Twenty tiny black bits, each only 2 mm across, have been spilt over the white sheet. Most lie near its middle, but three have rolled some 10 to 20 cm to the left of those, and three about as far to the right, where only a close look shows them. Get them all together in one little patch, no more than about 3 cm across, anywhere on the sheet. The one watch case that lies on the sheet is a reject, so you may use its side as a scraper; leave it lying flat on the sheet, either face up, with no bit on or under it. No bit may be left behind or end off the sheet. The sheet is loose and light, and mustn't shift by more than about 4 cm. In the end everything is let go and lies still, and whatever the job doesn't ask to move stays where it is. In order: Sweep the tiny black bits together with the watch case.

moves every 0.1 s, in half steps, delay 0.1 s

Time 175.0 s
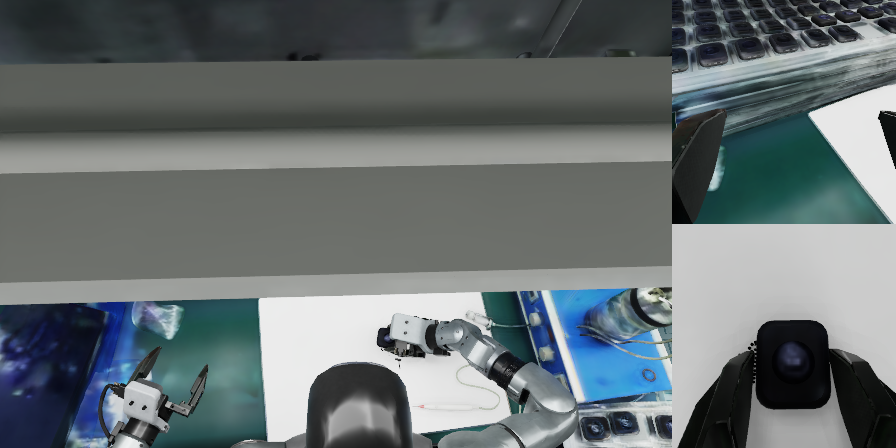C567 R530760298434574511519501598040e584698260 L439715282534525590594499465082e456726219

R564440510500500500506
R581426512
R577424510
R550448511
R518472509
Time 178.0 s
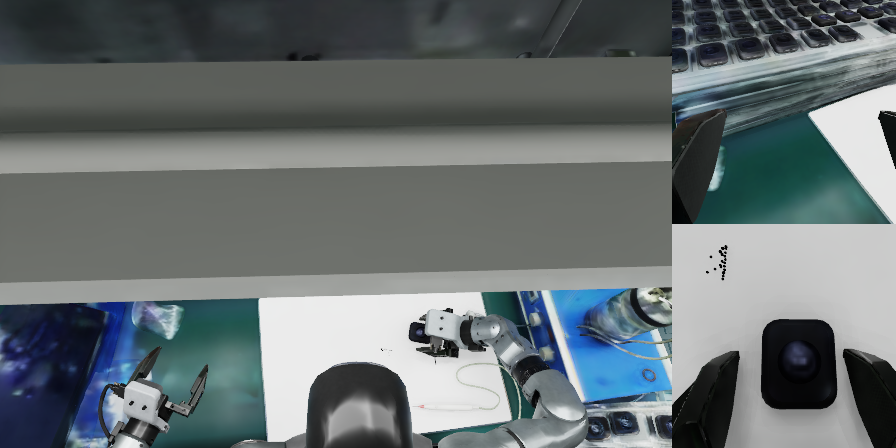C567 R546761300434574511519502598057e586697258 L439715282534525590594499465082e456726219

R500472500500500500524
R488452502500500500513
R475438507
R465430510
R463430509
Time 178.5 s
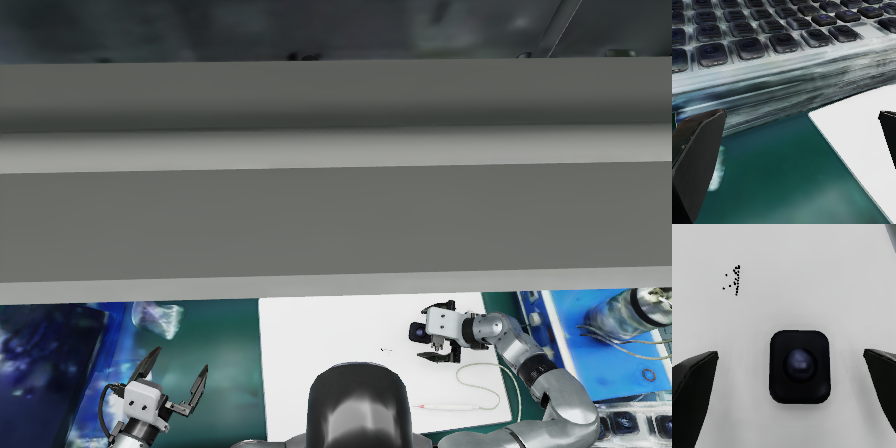C567 R544751300435575511518501598081e588692258 L439715282534525590594499465082e456726219

R474454506
R485478504
R494492505
R497492505
R497492505
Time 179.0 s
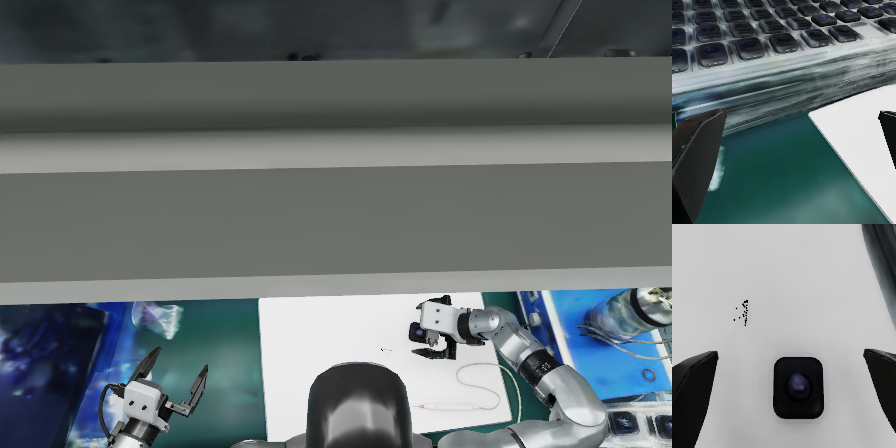C567 R542748300434575510518502598081e588689258 L439715282534525590594499465082e456726219

R497492505
R499494506
R499496506
hold
hold
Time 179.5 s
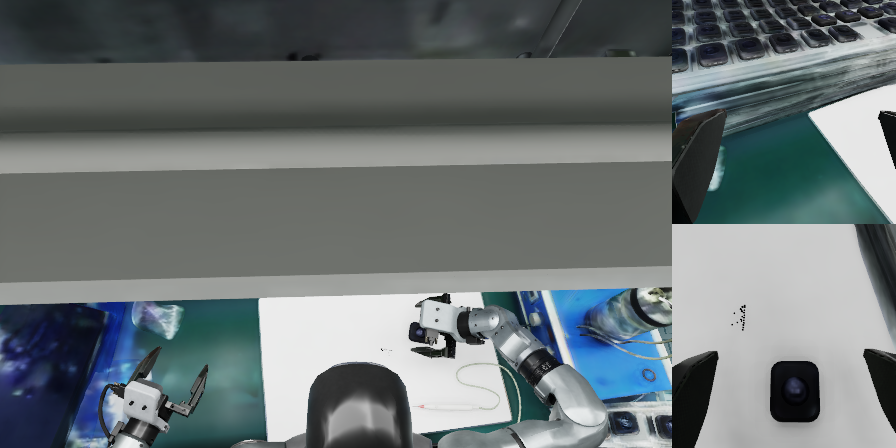C567 R541747301434574511518502598081e588689258 L439715282534525590594499465082e456726219

hold
hold
hold
hold
hold
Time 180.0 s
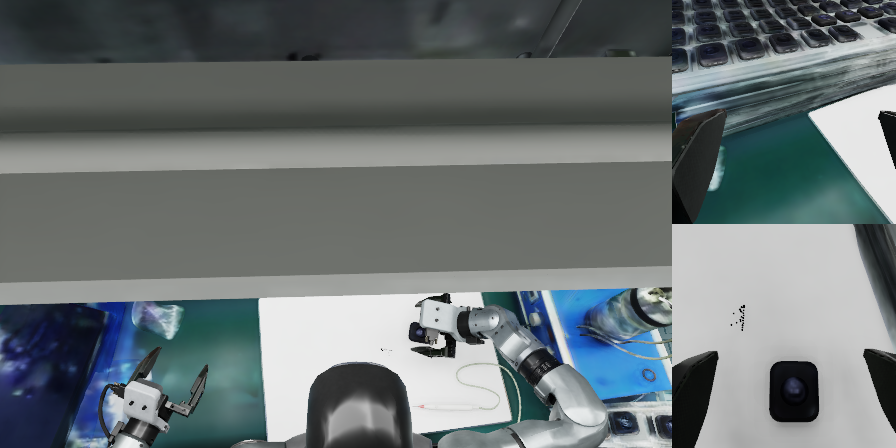C567 R541747301434574511518501598081e588689258 L439715282534525590594499465082e456726219

hold
hold
hold
hold
hold
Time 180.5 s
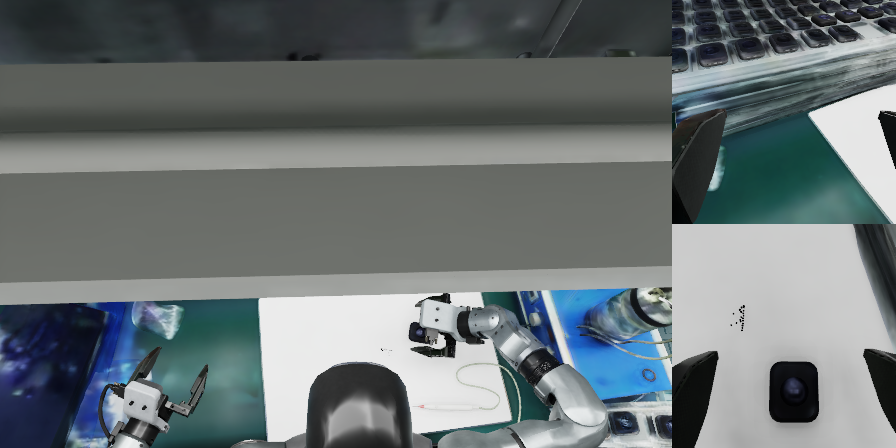C567 R541747301434574511518501598081e588689258 L439715282534525590594499465082e456726219

hold
hold
hold
hold
hold
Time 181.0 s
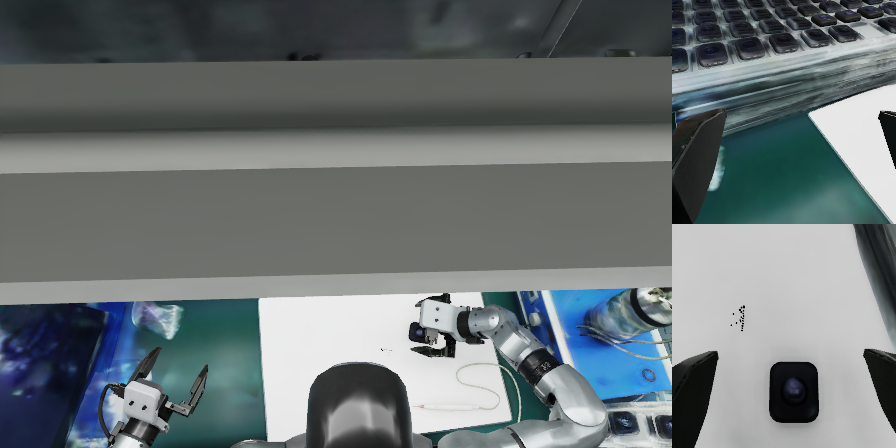C567 R541747301434574511518501598081e588689258 L439715282534525590594499465082e456726219

done
